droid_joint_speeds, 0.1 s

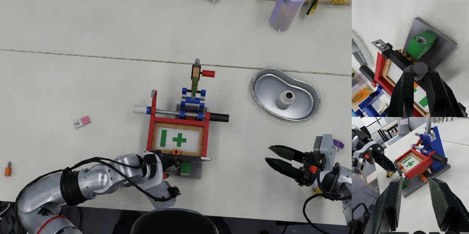R joints 0 -88 19 4 91 1 70, 233 -191 143, 37 92 -11, 80 -38 -46, 31. L joints -44 52 -45 -40 31 3 -69, 215 11 77, 24 -53 -81, -26 77 -59, 12. Camera 68 2 925, 29 1 -96, 5 -100 0

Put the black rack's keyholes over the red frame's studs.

[0.00, 0.00, 0.00, 0.00, 0.00, 0.00, 0.00, 0.61, 0.02, 0.02, -0.01, -0.05, 0.04, 0.09, -0.05, 1.00]
